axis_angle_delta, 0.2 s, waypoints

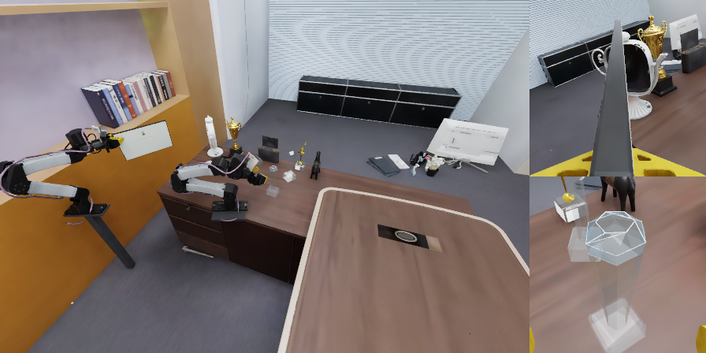R 69 -578 184, 45 -79 -42, -87 -49 1, 83. L 257 206 309, 57 -82 1, -80 -55 -22, 10. Camera -829 -583 908, 77 -1 -64, -2 -100 -1

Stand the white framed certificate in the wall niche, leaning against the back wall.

right gripper: 8.3
left position: 0.2 0.2 -0.2; rotation: 0.09 0.87 0.49 1.1; gripper: 0.0
